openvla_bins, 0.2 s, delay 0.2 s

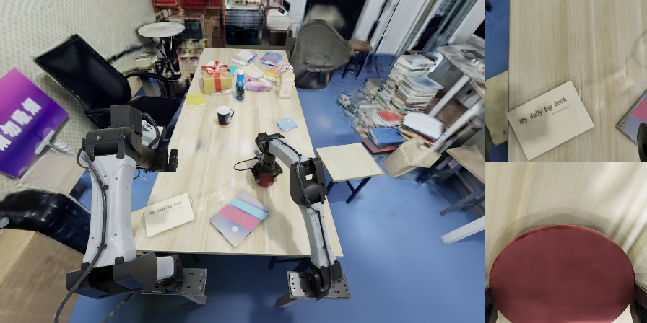R 109 81 955, -3 66 75, 94 -23 24, 89. L -260 5 621, -1 16 99, 100 4 0, 98. Camera 802, 3 -64 -77

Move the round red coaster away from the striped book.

128 128 128 128 128 128 124 128 128 128 128 128 128 255
